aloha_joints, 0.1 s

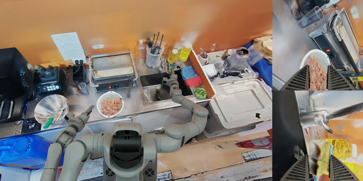R joints 4 -59 -88 -84 3 -30 -13, 773 -385 235, 93 -8 -37, 37 -4 93, 49. L joints 131 14 -57 -163 -129 25 28, 306 286 373, 79 -20 -57, 43 -47 77, 42. Camera -161 -30 1450, 51 -1 -86, 1 -100 2
[2.295, 0.248, -0.992, -2.845, -2.256, 0.440, 0.483, 0.35, 0.074, -1.025, -1.532, -1.471, 0.045, -0.516, -0.236, 0.41]

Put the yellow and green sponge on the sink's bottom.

[2.295, 0.248, -0.992, -2.845, -2.256, 0.440, 0.483, 0.37, 0.059, -1.043, -1.514, -1.564, 0.079, -0.614, -0.249, 0.37]
